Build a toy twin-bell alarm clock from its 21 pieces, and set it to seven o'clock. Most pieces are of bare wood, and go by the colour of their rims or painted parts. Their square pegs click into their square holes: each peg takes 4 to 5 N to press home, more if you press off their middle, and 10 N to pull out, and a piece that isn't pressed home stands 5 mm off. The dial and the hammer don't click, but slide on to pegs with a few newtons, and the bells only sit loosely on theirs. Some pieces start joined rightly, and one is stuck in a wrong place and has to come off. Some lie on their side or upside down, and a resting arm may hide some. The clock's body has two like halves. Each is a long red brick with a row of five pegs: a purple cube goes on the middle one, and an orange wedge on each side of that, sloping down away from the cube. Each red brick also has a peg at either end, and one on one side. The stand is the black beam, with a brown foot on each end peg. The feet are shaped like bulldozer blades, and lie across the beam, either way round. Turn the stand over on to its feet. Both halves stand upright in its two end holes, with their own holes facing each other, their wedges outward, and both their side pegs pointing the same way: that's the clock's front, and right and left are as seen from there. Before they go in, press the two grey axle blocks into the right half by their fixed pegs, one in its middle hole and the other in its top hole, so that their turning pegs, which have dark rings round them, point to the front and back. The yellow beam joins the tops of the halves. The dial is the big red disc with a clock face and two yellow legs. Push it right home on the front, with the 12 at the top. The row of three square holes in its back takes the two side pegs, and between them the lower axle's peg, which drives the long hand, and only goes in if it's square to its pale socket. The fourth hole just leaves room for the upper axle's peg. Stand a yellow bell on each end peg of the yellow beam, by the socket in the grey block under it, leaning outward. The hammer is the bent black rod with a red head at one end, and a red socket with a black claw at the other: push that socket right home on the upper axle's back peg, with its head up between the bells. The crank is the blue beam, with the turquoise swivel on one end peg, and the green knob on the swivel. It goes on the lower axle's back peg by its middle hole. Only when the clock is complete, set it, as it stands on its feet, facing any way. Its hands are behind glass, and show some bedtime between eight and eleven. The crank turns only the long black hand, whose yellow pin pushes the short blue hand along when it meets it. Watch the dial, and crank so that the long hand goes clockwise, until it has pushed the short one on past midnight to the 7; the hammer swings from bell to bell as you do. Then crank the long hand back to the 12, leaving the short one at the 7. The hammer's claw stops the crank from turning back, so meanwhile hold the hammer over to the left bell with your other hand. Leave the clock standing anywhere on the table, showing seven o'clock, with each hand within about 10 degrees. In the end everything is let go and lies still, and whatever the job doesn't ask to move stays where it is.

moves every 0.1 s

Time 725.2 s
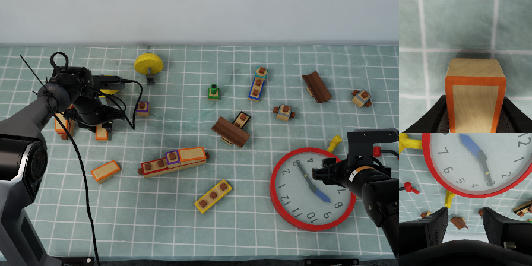C566 R577681313502585552400504499047 L441708347501600499600499493031

R502493503503500499500 L531466487502528500490
R502493503503500500500 L539468482502535500490
R503493502503500500500 L541473477502539501490
R502493502503500500500 L539478472501541501490
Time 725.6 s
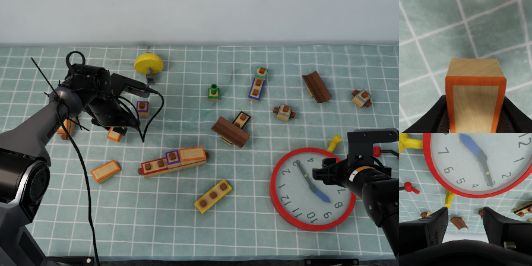C566 R577681313502586552400504498047 L455700342501600501590499457031

R502492503503500500500 L536482468500541501490
R502492503503500499500 L533483467500541502490
R502493503503500499500 L531485466500541502490
R502493503503500500500 L529486465500541502490
